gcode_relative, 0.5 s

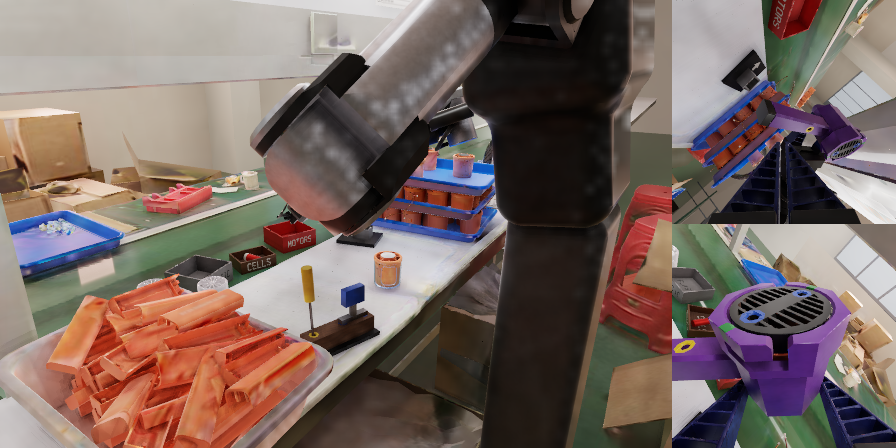R 472 -134 213, 80 51 -30, 58 -55 61, 68. L 358 9 190, 48 -76 -45, 75 9 65, 8. Camera -192 761 439, 57 -75 -34, -80 -60 -1

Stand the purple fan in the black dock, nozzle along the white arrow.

T1 G91 G1 X-73.8 Y52.2 Z44.8 A-11.6 B-4.4 C30.8 S26.5
T2 G91 G1 X-39.8 Y-0.3 Z38.8 A12.6 B-35.5 C-25.2 S18.8
